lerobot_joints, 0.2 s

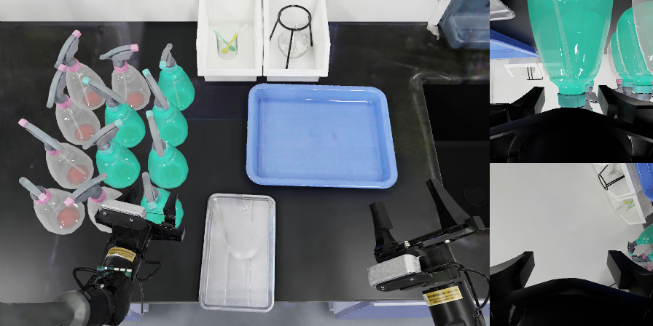R joints 6 24 -10 -36 -13 -18, 221 -242 291, 97 23 4, -10 55 -83, 86. L joints -44 86 -8 -36 -58 11, 290 174 134, 94 -20 -29, 22 98 2, 64. Camera 5 5 860, 44 -1 -90, 0 -100 1
{"right_j1.pos": 6.1, "right_j2.pos": 23.8, "right_j3.pos": -10.3, "right_j4.pos": -36.1, "right_j5.pos": -13.2, "right_j6.pos": -18.5, "right_grip.pos": 100, "left_j1.pos": -43.8, "left_j2.pos": 85.6, "left_j3.pos": -8.4, "left_j4.pos": -36.4, "left_j5.pos": -58.4, "left_j6.pos": 11.4, "left_grip.pos": 75}

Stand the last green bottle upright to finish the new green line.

{"right_j1.pos": 6.1, "right_j2.pos": 23.8, "right_j3.pos": -10.3, "right_j4.pos": -36.1, "right_j5.pos": -13.2, "right_j6.pos": -18.5, "right_grip.pos": 100, "left_j1.pos": -50.7, "left_j2.pos": 79.1, "left_j3.pos": -6.1, "left_j4.pos": -46.3, "left_j5.pos": -56.3, "left_j6.pos": 16.9, "left_grip.pos": 74}
